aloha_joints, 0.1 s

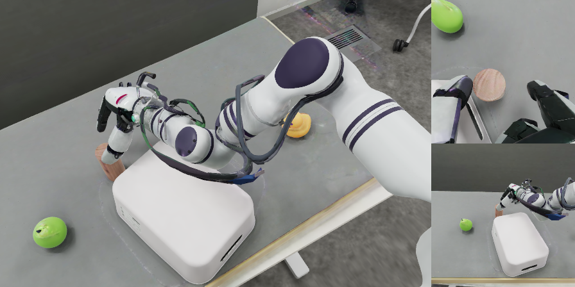R joints -92 65 -42 75 6 -51 156, 430 403 107, -10 54 -84, 99 16 -2, 67, tips 33 21 153, 30 114 160, 2 70 89, -17 70 84, -36 71 81. Camera -46 260 753, 54 -11 -84, -22 -98 -1
[-1.601, 1.131, -0.739, 1.307, 0.103, -0.896, 2.717, 0.70, 0.033, 0.021, 0.153, 0.030, 0.114, 0.160, 0.002, 0.070, 0.089, -0.017, 0.070, 0.084, -0.036, 0.071, 0.081]

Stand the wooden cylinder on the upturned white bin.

[-1.576, 1.225, -0.730, 1.340, 0.287, -1.065, 2.625, 0.74, 0.033, 0.022, 0.153, 0.030, 0.114, 0.160, 0.002, 0.070, 0.089, -0.017, 0.070, 0.084, -0.036, 0.071, 0.081]
